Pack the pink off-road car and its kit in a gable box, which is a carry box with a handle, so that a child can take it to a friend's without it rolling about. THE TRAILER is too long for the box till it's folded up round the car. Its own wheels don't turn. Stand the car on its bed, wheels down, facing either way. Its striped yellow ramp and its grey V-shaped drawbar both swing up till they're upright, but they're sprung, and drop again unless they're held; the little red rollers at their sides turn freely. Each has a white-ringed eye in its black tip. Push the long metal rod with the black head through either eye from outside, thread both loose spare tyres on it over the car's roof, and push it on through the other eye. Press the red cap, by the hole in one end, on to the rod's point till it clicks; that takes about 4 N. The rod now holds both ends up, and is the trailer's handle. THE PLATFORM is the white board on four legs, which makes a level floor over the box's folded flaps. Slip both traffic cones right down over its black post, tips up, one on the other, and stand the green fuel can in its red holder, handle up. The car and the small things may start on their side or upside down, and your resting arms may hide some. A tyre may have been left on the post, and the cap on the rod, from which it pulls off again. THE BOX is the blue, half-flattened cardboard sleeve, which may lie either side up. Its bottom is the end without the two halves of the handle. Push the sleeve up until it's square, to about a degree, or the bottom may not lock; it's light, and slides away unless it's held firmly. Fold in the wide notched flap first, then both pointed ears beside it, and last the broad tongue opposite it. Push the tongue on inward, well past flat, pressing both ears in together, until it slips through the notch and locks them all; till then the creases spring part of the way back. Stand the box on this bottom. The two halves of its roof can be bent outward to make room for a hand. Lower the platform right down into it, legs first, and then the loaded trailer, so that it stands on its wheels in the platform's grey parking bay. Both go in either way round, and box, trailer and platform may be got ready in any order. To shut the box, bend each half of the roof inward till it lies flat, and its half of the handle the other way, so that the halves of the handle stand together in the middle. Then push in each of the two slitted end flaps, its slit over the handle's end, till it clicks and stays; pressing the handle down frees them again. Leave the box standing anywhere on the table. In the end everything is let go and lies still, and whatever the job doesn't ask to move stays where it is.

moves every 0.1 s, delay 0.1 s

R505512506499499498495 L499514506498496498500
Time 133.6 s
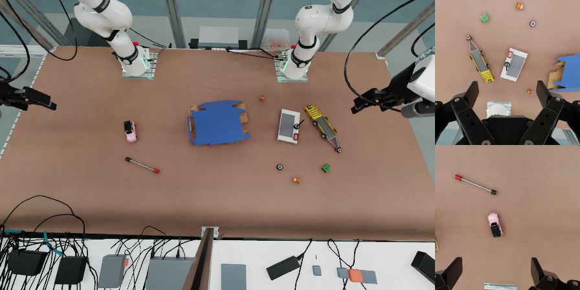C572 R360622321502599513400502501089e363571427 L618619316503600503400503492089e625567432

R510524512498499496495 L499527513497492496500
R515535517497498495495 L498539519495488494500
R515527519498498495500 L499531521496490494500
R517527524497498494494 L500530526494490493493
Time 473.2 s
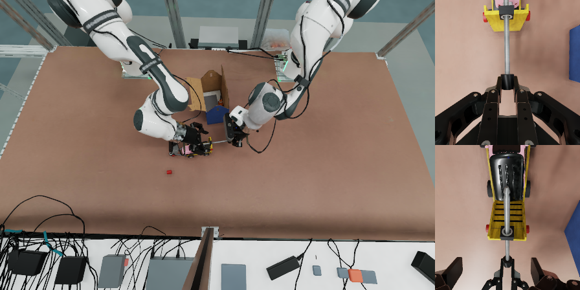C572 R490697319561580504490503599089e394592406 L517710324468595495488501599020e599586408

R457507528504503527493 L498507497
R456512529503504528489 L498506498
R454513528503505529500 L499504498
R453512527502505529493 L500502499
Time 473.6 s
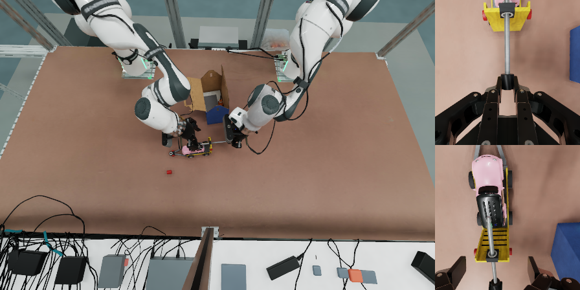C572 R479700324538592504491499600080e396588412 L516711323468595497488499599020e598587407

R452511526502505529500
R451510524501505529493 L501498500
R451509523500505529500 L501498500
R450509523500505529493 L501498500
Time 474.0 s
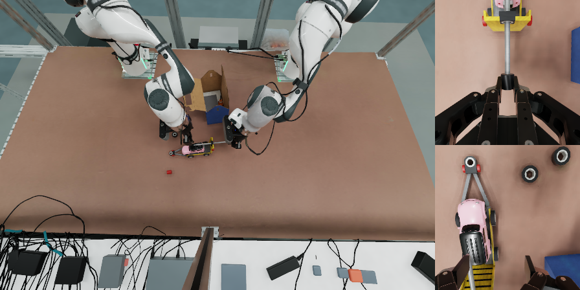C572 R466705330510599504494497600073e400586417 L516712323468595497488499599020e598588406

R451509523499505529500 L501498500
R451508522498506529493 L501498500
R451509521497506529500 L501498500
R454510518497505529492 L501498500
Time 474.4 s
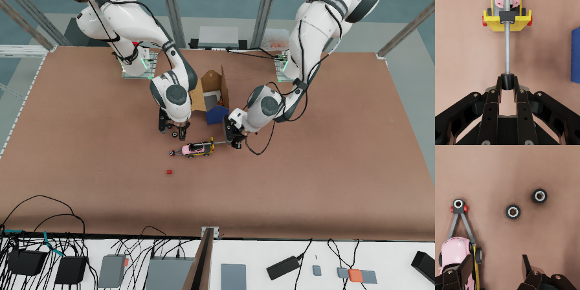C572 R454709337482598503498497600066e403586421 L516712323468595497488499599020e598588406

R459511514497505527500 L501498501
R469509508497504522500 L501498501
R477511503497504516500 L501498501
R482511499497503512500 L501498501
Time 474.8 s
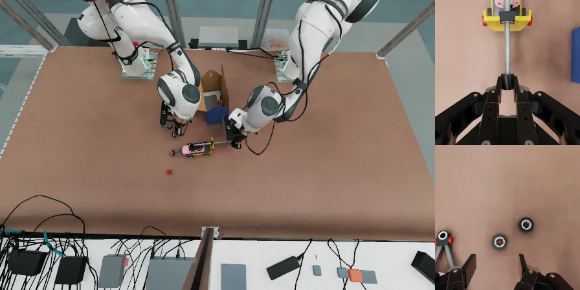C572 R444713343461592503501497600059e408587423 L516712323468595497488499599020e598588406

R485510496497503509500 L501498501
R486508496497503508500 L501498501
R488507496497503507500 L501498501
R489506496497502507500 L500498501
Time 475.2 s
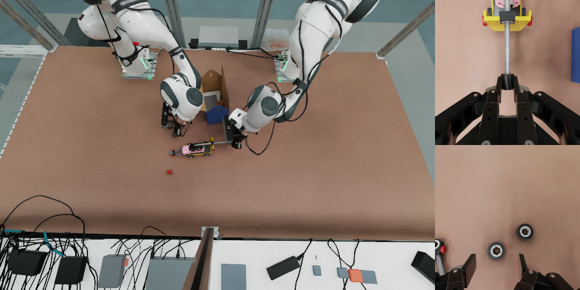C572 R441717344456590503502498600059e410589422 L516712323468595497488499599020e598588406

R490506496497502507500 L500498501
R490506497497502507500 L500498502
R491505496496502506500 L500499502
R492502496496502505500 L500499502
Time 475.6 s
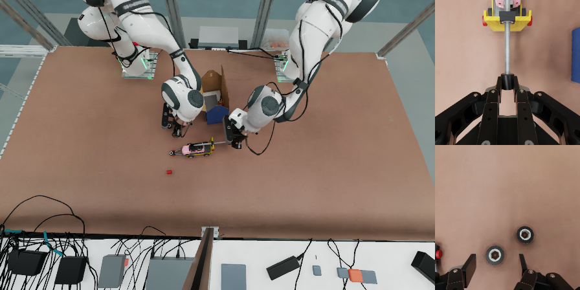C572 R439719344453588503502498600059e411590422 L516711322468595497488499599020e598588406

R493500495497502505500 L500500502
R494498495497502504500 L500500502
R494498494497502504500 L500500502
R494498495497502504500 L500500502
R494498495497502504500 L500500502
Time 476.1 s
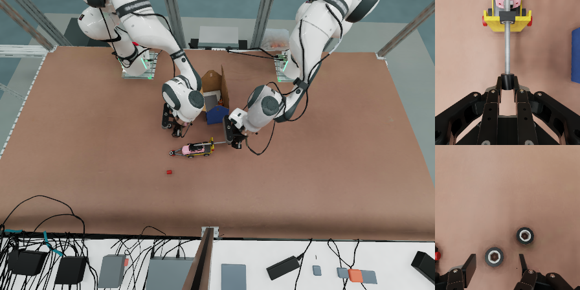C572 R439720344452588503502498600059e411591422 L516711322468595497488499599020e598588406

R496498496498501503500 L501500502
R497499498499501503500 L501500502
R499499498 L501500502
hold
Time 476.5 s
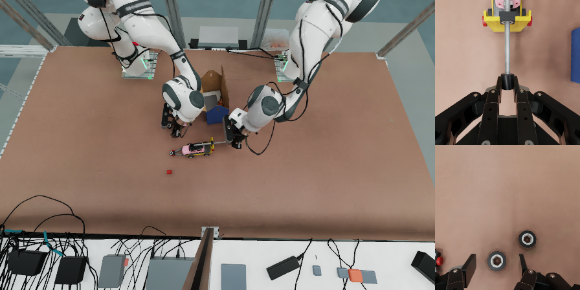C572 R437720344450587501504500600059e412591422 L516711323468595497488499599020e598588406

hold
hold
hold
hold
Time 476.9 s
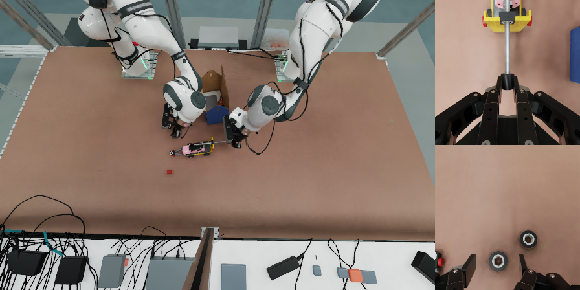C572 R438720343449586501504501600059e413592422 L516711323468595497488499599020e598587406

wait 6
R499511500
R497523500
R497531499
R498537498
R499533497
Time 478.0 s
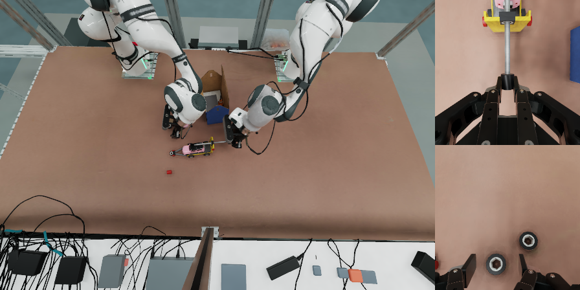C572 R436724344448585502504500600059e414594421 L517711323468595497488499599020e598587406

R500528496499500497500
R502517496499501497492
R504509496499501496492
R505505497499501496492
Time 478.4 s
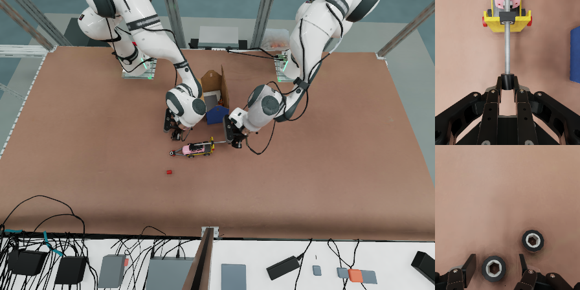C572 R435731344447585502503500600056e416598419 L517711323468595497488499599020e598587406

R505503497499501496500
R504503498499501497500
R504503498499501497500
R503503499499501497500
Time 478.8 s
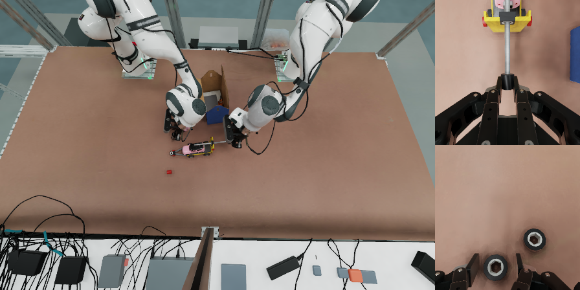C572 R435731343448585501503501600051e416598419 L517711323468595497488499599020e598587406

R502503501
R501503503
R501502504
R501502505501500499492
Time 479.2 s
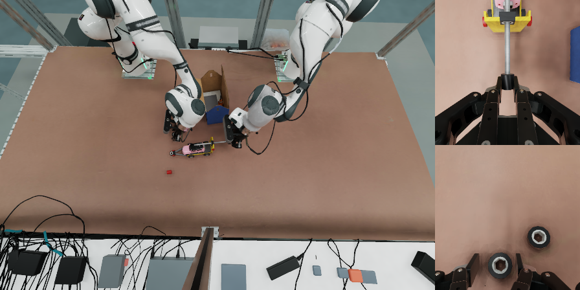C572 R436732342449586500503502600051e416598418 L517711323468595497488499599020e598587406

R500501504501500499492
R500500503501500500492
R500499502
R500499502
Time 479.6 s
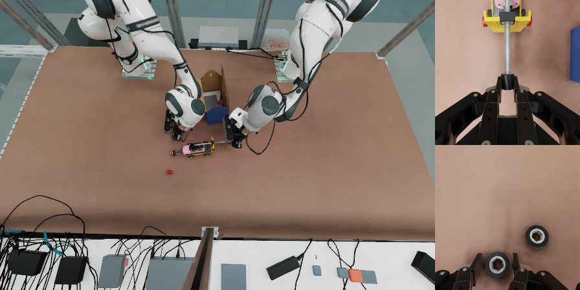C572 R436732342449586500503502600044e416598418 L517711323468595497488499599020e598587406

R500499502
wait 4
R499498501500500500460
R499498501500500500460
R499498501500500500460
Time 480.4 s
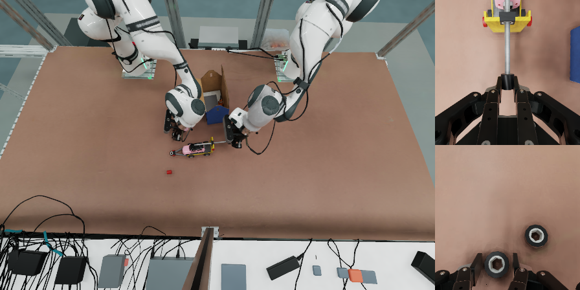C572 R436732343449586501504501600038e416598418 L517711323468595497488499599020e598587406

R500498501500500500468
R500498501500500500468
R500498501500500500468
hold
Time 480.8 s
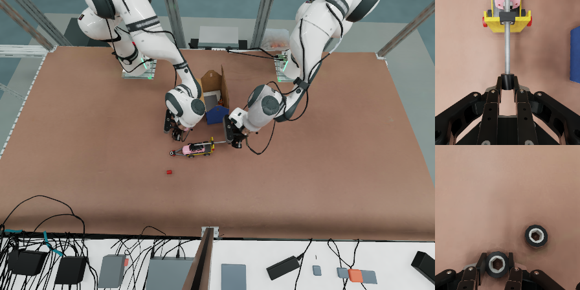C572 R436732343450586501504501600032e416598418 L517711323468595497488499599020e598587406

hold
hold
hold
R501488499501500499490
R502476497501500497490
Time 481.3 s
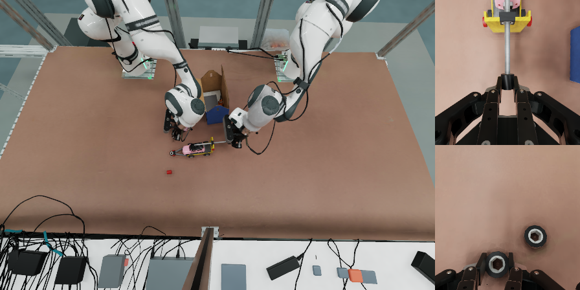C572 R436732343450586501504501600032e415597419 L517711323468595497488499599020e598587406

R505473493502499489490
R507475490503498482490
R507482487503498476490
R508488485503497473490
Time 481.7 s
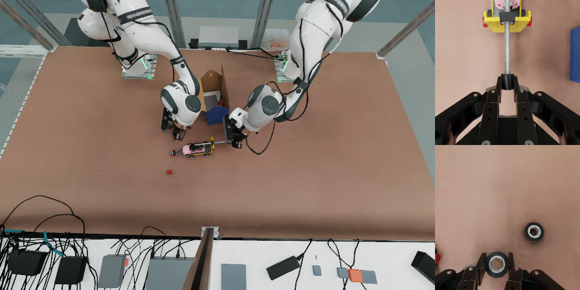C572 R439725341459591502504499600032e411592419 L517711323468595497488499599020e598587406

R508491485503497472490
R510492485502497472490
R512492484501496473490
R513492484500496473490
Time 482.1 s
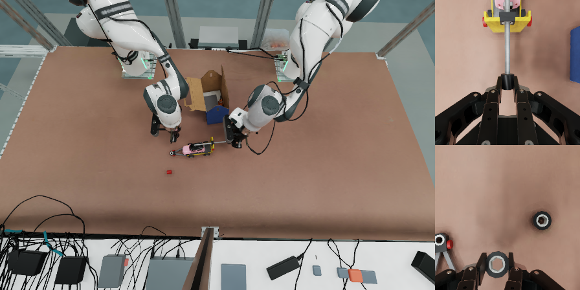C572 R442722337487599506503495600032e401586417 L517711323468595497488499599020e598587406

R514491484500496473490
R513491483500497473490
R512491482499497473490
R511491481499497473490
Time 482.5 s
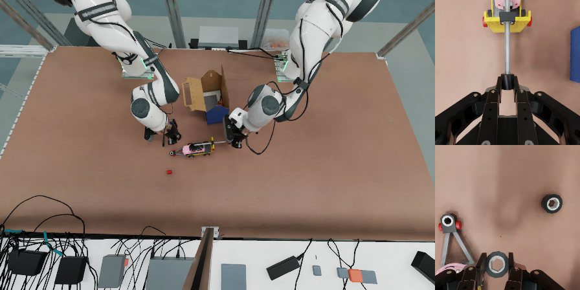C572 R447719333516598508499492600032e392584414 L517711323468595497488499599020e598587406

R511491481498497474490
R512491481498498474490
R513492480498498474490
R513494480498498474490
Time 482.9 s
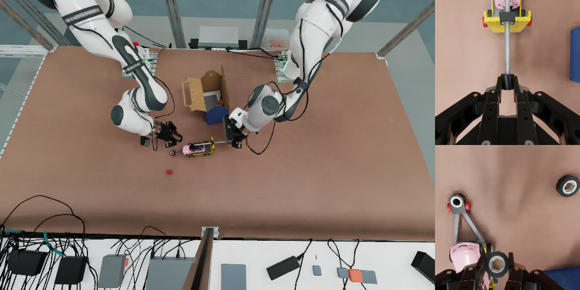C572 R450714329543590508496493600032e384584410 L517711323468595497488499599020e598587406

R513497480499498473490
R514498480500498473490
R515499478499498472490
R517499475499498471490
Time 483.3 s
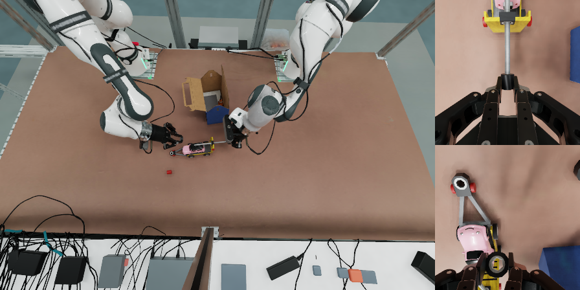C572 R452711327562578508494495600032e377585407 L517711323468595497488499599020e598587406

R517499475499499472490
R517500475499499473490
R519501476498500481490
R519503477498500488490
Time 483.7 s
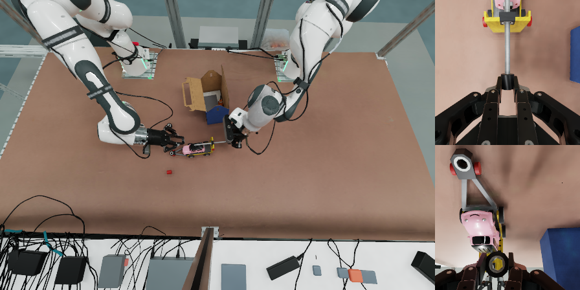C572 R456709324580559509491497600032e371591401 L517711323468595497488499599020e598587406

R520502480498500493490
R516501484499500495490
R514503486499500496490
R512506487
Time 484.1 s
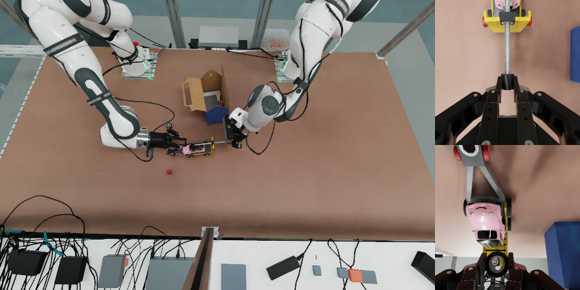C572 R460708322585552509490499600032e370595397 L517711323468595497488499599020e598587406

R512508488
R514510489
R513510489
R511510488
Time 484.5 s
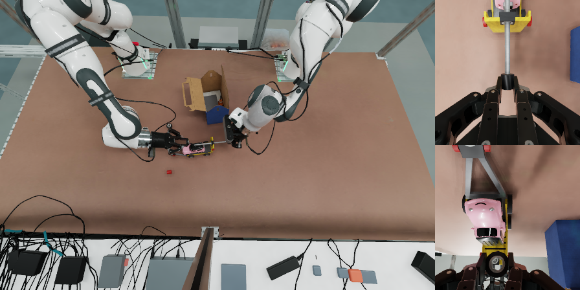C572 R462708322585552509490499599032e370595397 L517711323468595497488499599020e598587406

R508509487
R505509486
R504509486
R504508486
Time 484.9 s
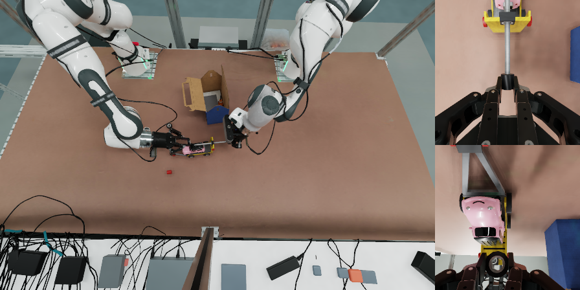C572 R463708322585551510489499599032e371596396 L517711323468595497488499599020e598587406

R504509486
R504508488
R503507491
R502505495
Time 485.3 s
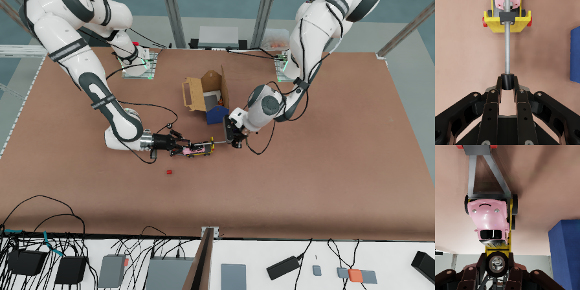C572 R464710320586550509491499600032e371598395 L517711323468595497488499599020e598587406

R501501498
hold
R500497501
R499497502
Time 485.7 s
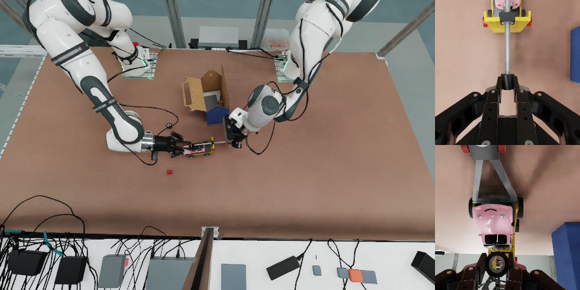C572 R465711318586550508491499600032e371600394 L517711323468595497488499599020e598587406

R498498502
R498498502
R498498502
R498498503
R498498503
R498498503
R498499503
R498500503
